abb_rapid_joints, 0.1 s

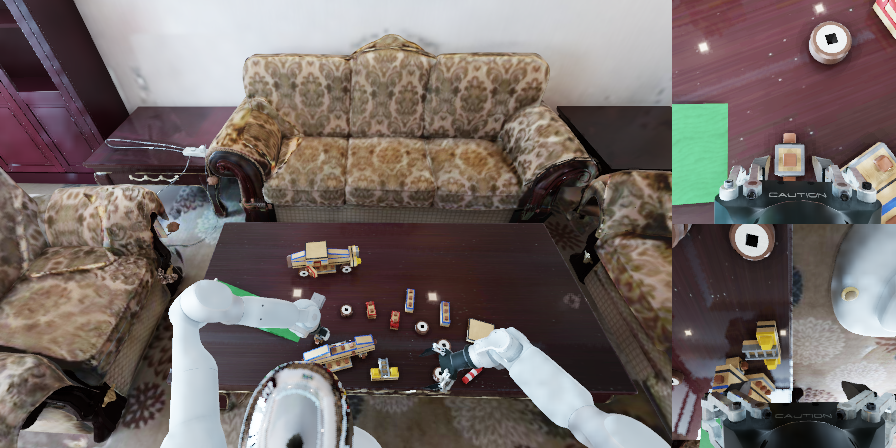R joints 27 8 -85 93 -138 -13 60, 357 -287 150, 1 71 -71, -100 1 0, 100. L joints -38 -74 108 -84 -143 21 -29, 535 56 27, 24 -9 -97, -37 -93 0, 48. Camera -81 -59 1262, 70 4 -71, 3 -100 -3
T_ROB_R: MoveAbsJ [27.4,7.7,-85.3,93.3,-137.6,-13.3,59.5], vmax, fine, tool0;
T_ROB_R: g_MoveTo 99.7;
T_ROB_L: MoveAbsJ [-37.7,-73.8,107.8,-83.8,-143.2,20.7,-29.2], vmax, fine, tool0;
T_ROB_L: g_MoveTo 48.2;

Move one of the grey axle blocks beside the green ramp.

T_ROB_R: g_MoveTo 101.0;
T_ROB_L: MoveAbsJ [-37.1,-73.2,106.9,-83.7,-142.5,21.3,-29.5], vmax, fine, tool0;
T_ROB_L: g_MoveTo 5.7;
